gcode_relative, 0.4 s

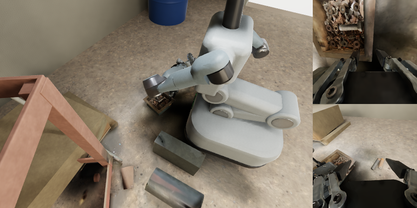R 303 -217 230, 80 11 -58, 15 -99 2, 101. L 225 -53 93, 11 15 -98, -42 -89 -18, 45. Camera 59 737 1158, 21 -53 -82, -93 -36 0

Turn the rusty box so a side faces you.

T2 G91 G1 X3.4 Y4.5 Z-18.1 A0.2 B-0.1 C0.3 S1.0
